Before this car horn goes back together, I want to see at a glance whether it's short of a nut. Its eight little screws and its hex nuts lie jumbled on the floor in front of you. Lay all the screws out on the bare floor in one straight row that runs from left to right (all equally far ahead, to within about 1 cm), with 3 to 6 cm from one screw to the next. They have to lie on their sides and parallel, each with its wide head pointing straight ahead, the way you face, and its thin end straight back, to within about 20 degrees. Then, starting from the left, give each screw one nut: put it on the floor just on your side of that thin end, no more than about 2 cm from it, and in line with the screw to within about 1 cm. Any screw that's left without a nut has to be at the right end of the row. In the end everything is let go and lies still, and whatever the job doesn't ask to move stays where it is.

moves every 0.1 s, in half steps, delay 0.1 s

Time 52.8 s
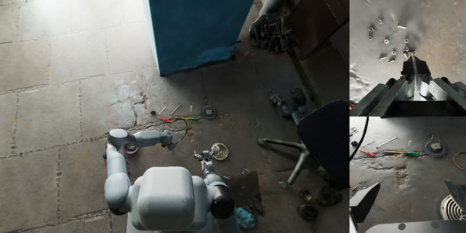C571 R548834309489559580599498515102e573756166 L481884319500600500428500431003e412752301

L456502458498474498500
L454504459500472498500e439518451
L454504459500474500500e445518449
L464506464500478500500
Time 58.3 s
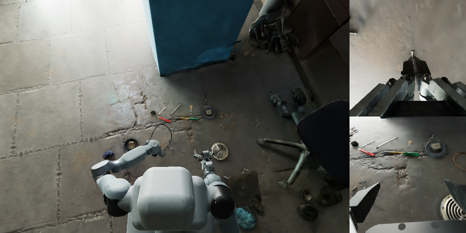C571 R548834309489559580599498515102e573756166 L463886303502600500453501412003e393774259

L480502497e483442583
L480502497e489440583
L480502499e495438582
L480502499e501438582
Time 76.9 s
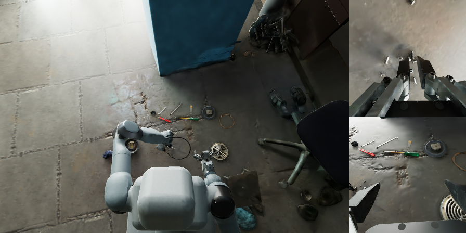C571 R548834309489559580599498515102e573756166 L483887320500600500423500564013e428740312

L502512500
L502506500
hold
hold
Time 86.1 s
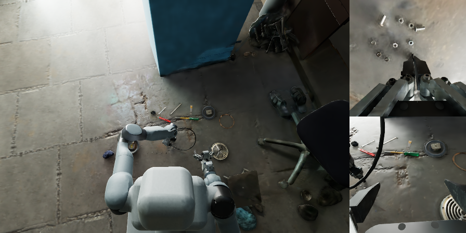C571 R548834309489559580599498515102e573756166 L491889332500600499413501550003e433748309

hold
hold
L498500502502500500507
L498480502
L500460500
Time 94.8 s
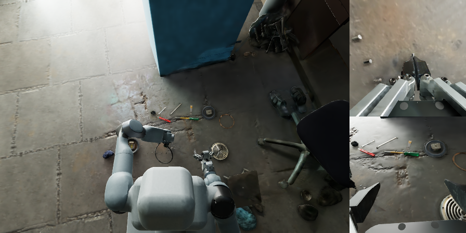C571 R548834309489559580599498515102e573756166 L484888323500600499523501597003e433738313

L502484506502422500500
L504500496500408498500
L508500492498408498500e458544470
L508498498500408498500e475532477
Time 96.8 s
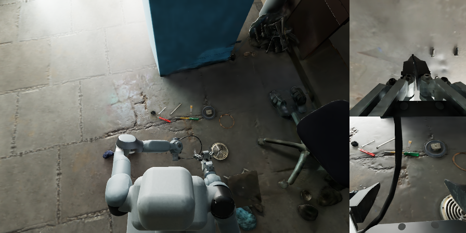C571 R548834309489559580599498515102e573756166 L500886304500600500400500501003e424763296

L500512502e499516484
L498514502
L498514506
L500512506
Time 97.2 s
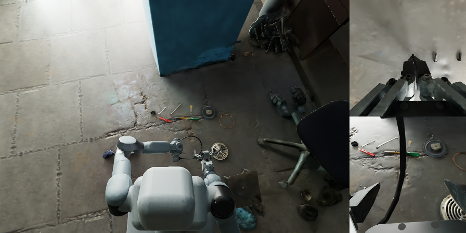C571 R548834309489559580599498515102e573756166 L501888303500600500400500499003e424766294

L500506504
hold
hold
hold
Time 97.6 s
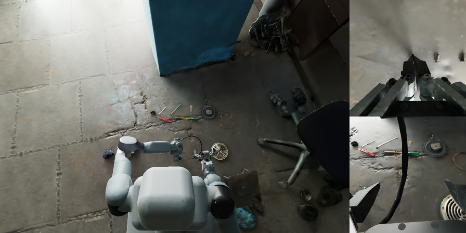C571 R548834309489559580599498515102e573756166 L501889303500600500400500499003e425766294

hold
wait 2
L500498502500500500514
L500498500500500500510
L500482500500500500507
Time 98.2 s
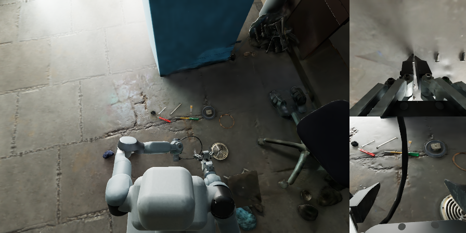C571 R548834309489559580599498515102e573756166 L501889304500600500400500500009e425766294

L500466500
L489468521500512498500
L478478535500524498500
L468488540502524502500
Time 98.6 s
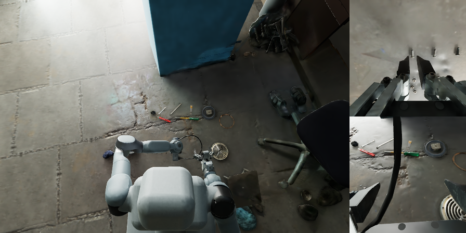C571 R548834309489559580599498515102e573756166 L500884305501600499400501506013e423764296

L483494523502514502500
L489500517500510500500
L487504517500512500500e492498498
L481506523502512502500e492498498
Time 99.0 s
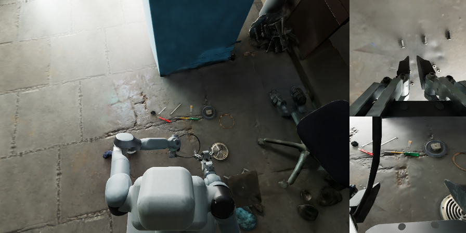C571 R548834309489559580599498515102e573756166 L497884309500600499402500518013e421760298

L487506515500508500500
L489504511500508500500
L485504515500508500500
L487504517500508500500
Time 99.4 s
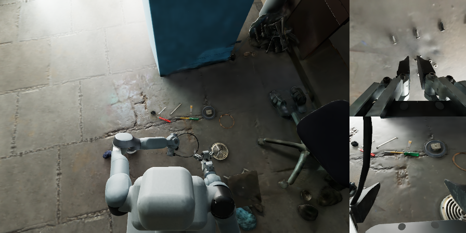C571 R548834309489559580599498515102e573756166 L495885312501600499403501524013e420760298

L487504517502508502500
L491502511502550502500
L496500502500592500500
L496496504500606502500
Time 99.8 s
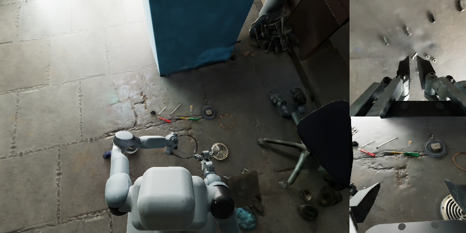C571 R548834309489559580599498515102e573756166 L494886314501600500413501549013e421756301

L492498504502606502500e562416565
L492498502500560502500e549438545
L482498509502518506500
L490500505
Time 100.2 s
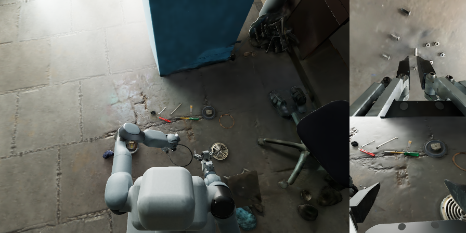C571 R548834309489559580599498515102e573756166 L494885314501600500452501588013e429745310

hold
hold
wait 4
L498506502
L498514502
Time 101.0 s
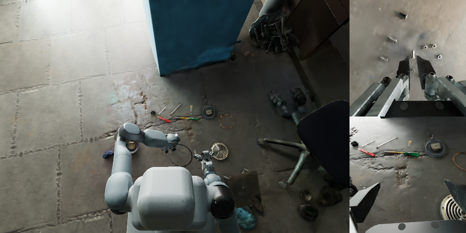C571 R548834309489559580599498515102e573756166 L493885314500600500453500588013e430745310

L498518502
L498518500e516498503
L498516500e518496505
L496512504
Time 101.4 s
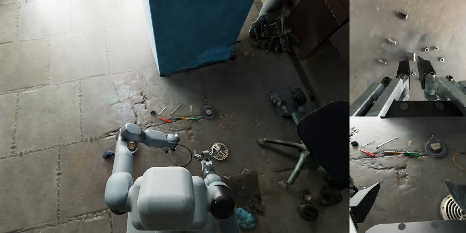C571 R548834309489559580599498515102e573756166 L493888314500600500453500588013e432746310

L496506504
hold
hold
hold
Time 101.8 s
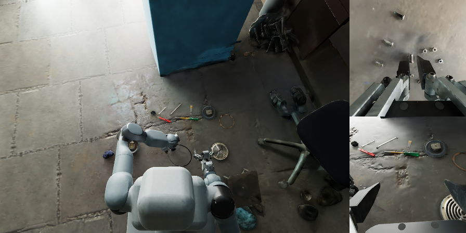C571 R548834309489559580599498515102e573756166 L492889315499600500453500588013e433745310

L502502500500498498495
L502504500500498498495
L500504498500500500495
L498502500500500500495
L500500500500500500495
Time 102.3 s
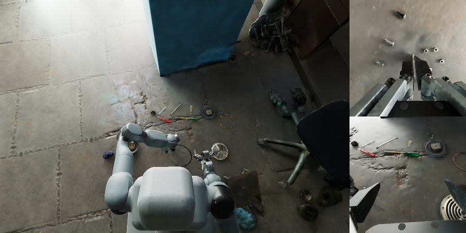C571 R548834309489559580599498515102e573756166 L493889315500600500452500588004e433746310

hold
hold
L500480500
L500460500500500500507
L502466504500454500500
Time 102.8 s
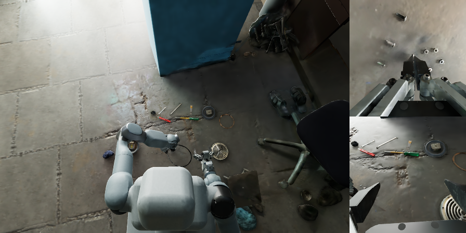C571 R548834309489559580599498515102e573756166 L492888314500600500452500588003e432746310

L504486504500410498500e463526482
L504500494498394498500e464540472
L504500496500396500500
L531496482500428498500
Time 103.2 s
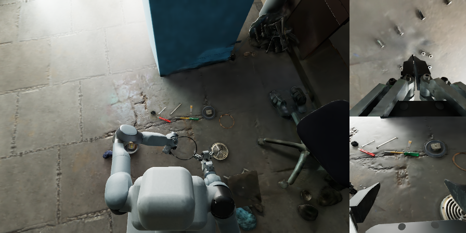C571 R548834309489559580599498515102e573756166 L492884315499600500410499544003e426749307

L554494467500460498500
L570490460500474498500
L564500462498478498500
L548508469498482498500
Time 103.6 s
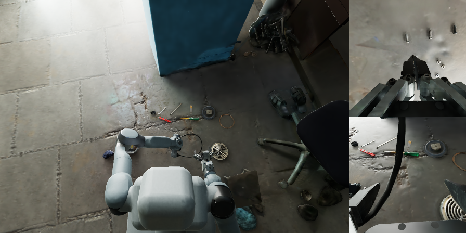C571 R548834309489559580599498515102e573756166 L501884310500600500401500514003e428756303

L537510478500484500500
L529508482500486500500e515532475
L527506484500488500500e511532475
L519506487500490500500
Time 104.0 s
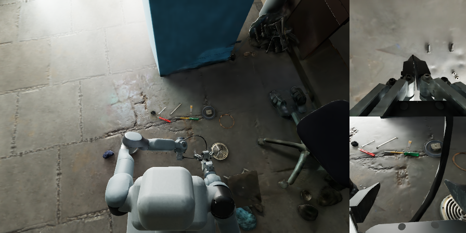C571 R548834309489559580599498515102e573756166 L508885305500600500400500503003e432762300

L516504493500494500500
L508506500
L502512502
L500514500e497520482
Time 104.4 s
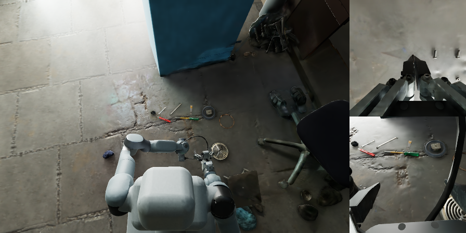C571 R548834309489559580599498515102e573756166 L511887304500600500400500500003e434764297

L500516500e497522480
L500512496
L500506502
hold
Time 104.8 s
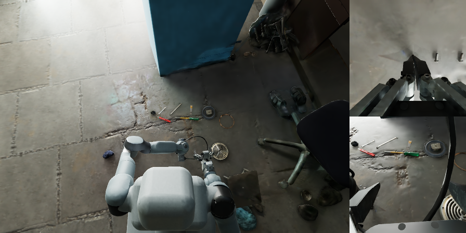C571 R548834309489559580599498515102e573756166 L510889304499600500400499500003e434767295

hold
hold
hold
hold
hold
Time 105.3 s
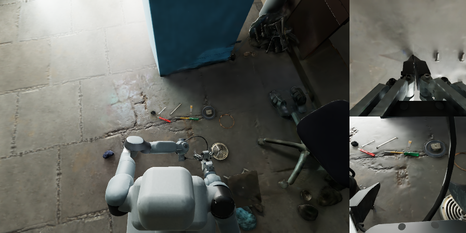C571 R548834309489559580599498515102e573756166 L511889304500600500400500500003e434767295

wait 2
L500498500500500500514
L500496500500500500511
L500482500500500500508
L498466500
L475470519500504500500e464488506
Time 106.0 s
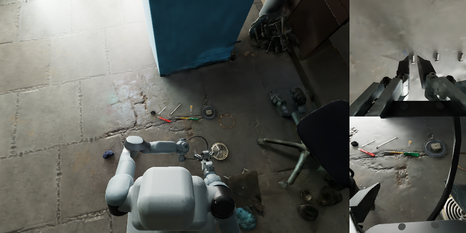C571 R548834309489559580599498515102e573756166 L511887303500600500400500500014e433767295

L452480537500510498500e450482509
L440490543500508500500
L442492543502510500500
L446496539502512500500
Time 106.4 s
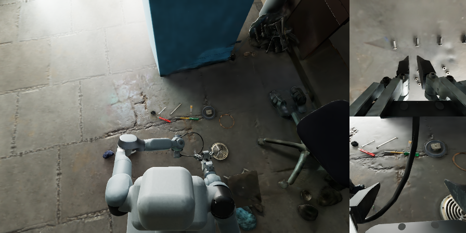C571 R548834309489559580599498515102e573756166 L503884309501600499400501506014e425763297

L442500537500510502500
L465498526
L473500522502504500500
L473504520500504500500
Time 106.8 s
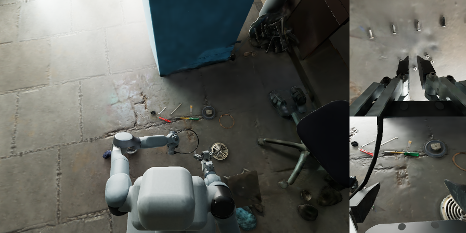C571 R548834309489559580599498515102e573756166 L495884315501600500401501512014e420760298

L467506520500504502500
L473504520
L477502515500504502500
L481502513
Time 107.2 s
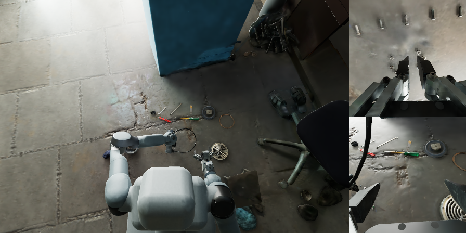C571 R548834309489559580599498515102e573756166 L490885318500600499401501515014e418758299

L483502515
L481502511502502500500
L481502513
L484502509
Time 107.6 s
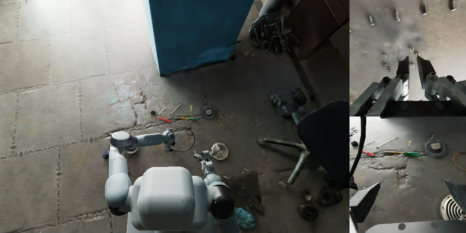C571 R548834309489559580599498515102e573756166 L487885320501600500401501516014e416757299

L492500506
L494500504
L494500502
L494500502
L496500502
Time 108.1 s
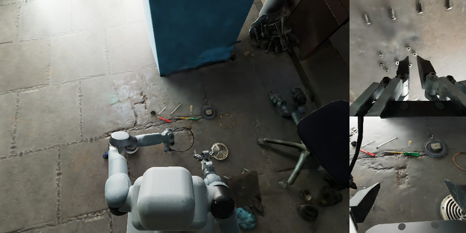C571 R548834309489559580599498515102e573756166 L486885321501600500401501516014e416757299

hold
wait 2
L500506502
L500512502
L500516500
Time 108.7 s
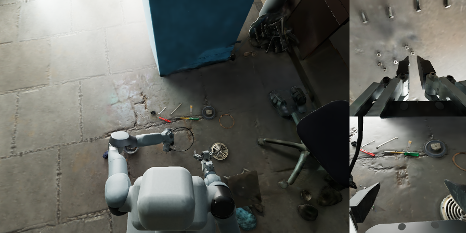C571 R548834309489559580599498515102e573756166 L486886322500600500401500516014e416757299

L500518494
L500518494
L500514496
L500508496
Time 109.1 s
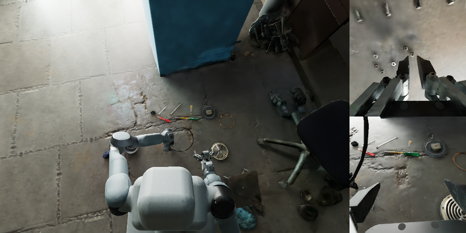C571 R548834309489559580599498515102e573756166 L485889322500600501401500516014e417758299

L502504496
L502502494
L502502494
L502500496
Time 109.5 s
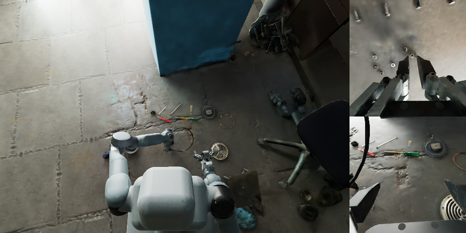C571 R548834309489559580599498515102e573756166 L485889322500600500401500516014e417758298

hold
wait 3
L500502500500502500495
L500502500500502500495
L500502500500500500495
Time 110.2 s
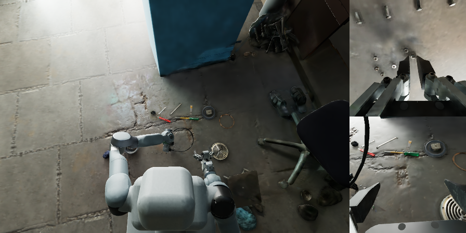C571 R548834309489559580599498515102e573756166 L486889321500600500401500517011e417759298

L500500500500500500495
L500500500500500500495
L500500502500500500495
L500500502500500500495
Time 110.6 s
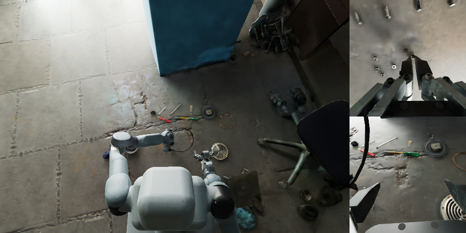C571 R548834309489559580599498515102e573756166 L486889321500600500401500517007e417758298

L500480500500500500495
L500460500500500500507
L475464491
L451480481
L440494473
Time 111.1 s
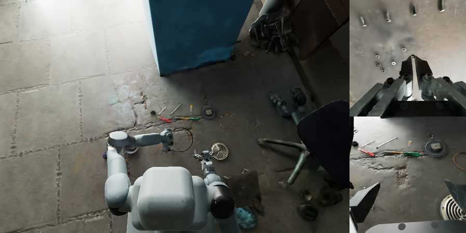C571 R548834309489559580599498515102e573756166 L482884320500600500401500517007e412756298

L444494471
L442494471
L442496473e458474492
L444498471e462472494
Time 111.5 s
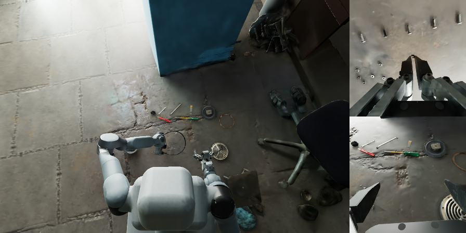C571 R548834309489559580599498515102e573756166 L470884314500600500401500517007e401752295

L442496471
L440500473
L444502473
L442504471
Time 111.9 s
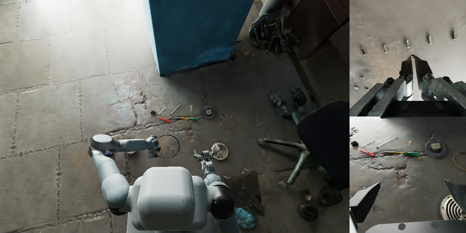C571 R548834309489559580599498515102e573756166 L458884308500600500401500517007e393748292

L440504471
L450504473
L461504476
L465506480e484486493
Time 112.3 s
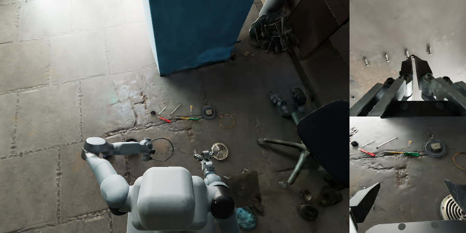C571 R548834309489559580599498515102e573756166 L448885304500600500401500517007e386745288

L471504484e490488499
L475502491
L480500495
L488500497
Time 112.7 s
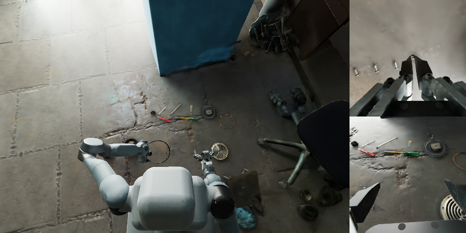C571 R548834309489559580599498515102e573756166 L442886300500600500401500517007e383743286

L494506498
L498512502
L498514500
L500516500
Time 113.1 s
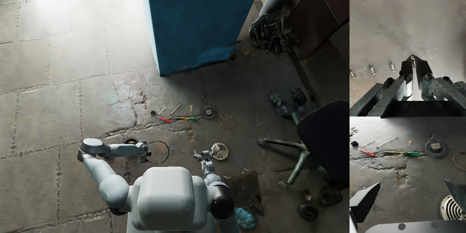C571 R548834309489559580599498515102e573756166 L441887300500600500401500517007e383743286

L498512500
L498506500
hold
hold
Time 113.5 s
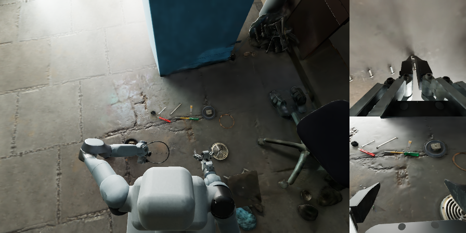C571 R548834309489559580599498515102e573756166 L441889300500600500401500517007e384744286

hold
L500498500500500500514
L500496500500500500508
L500482500
L498468500
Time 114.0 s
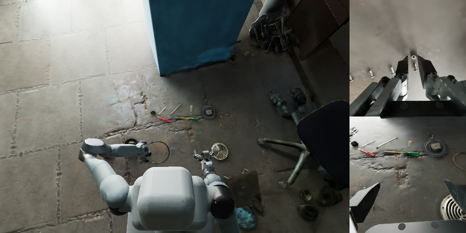C571 R548834309489559580599498515102e573756166 L441889300500600500401500517015e384744286

L527472515
L557484525
L570488530
L562492531
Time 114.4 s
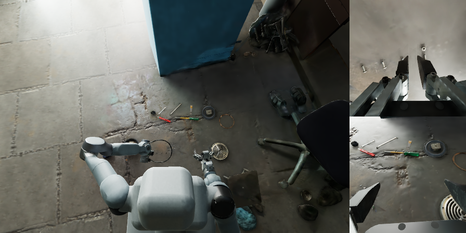C571 R548834309489559580599498515102e573756166 L448885302500600500401500517015e386744289

L562494533
L562494531e548506535
L558496529e550504535
L558498533
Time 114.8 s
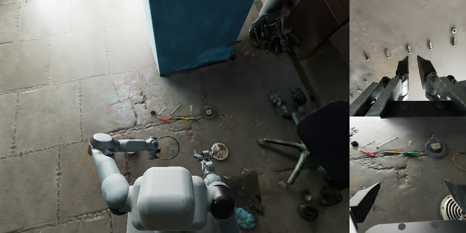C571 R548834309489559580599498515102e573756166 L461884307501600499401501517015e395747294

L556498531
L560500531
L558504529
L555504525
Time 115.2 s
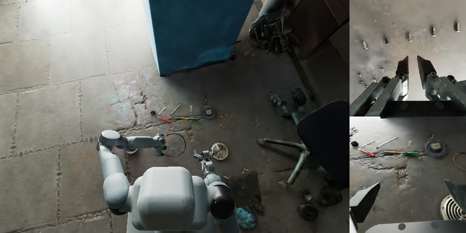C571 R548834309489559580599498515102e573756166 L473884312500600500402500517015e405749299

L531502516
L523502513e529500512
L525504513e531502512
L529502516
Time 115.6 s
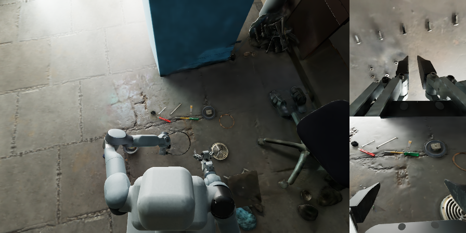C571 R548834309489559580599498515102e573756166 L480885315500600500401500517015e412751301

L521500515
L517500511
L514500507
L512502505
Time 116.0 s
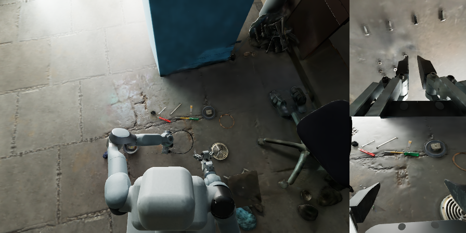C571 R548834309489559580599498515102e573756166 L485885317500600500402500517015e416752303

L512502505
L514500505
L510500505
L506500502
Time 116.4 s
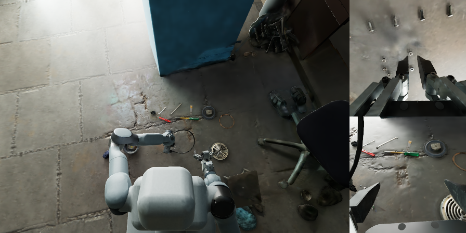C571 R548834309489559580599498515102e573756166 L487885318500600500402500517015e419752303

Le498508494
Le498508494
hold
L496498502
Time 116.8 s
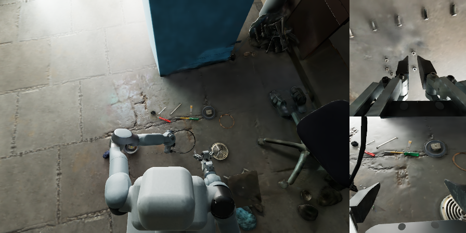C571 R548834309489559580599498515102e573756166 L488885318500600500402500517015e419753303

hold
hold
hold
hold
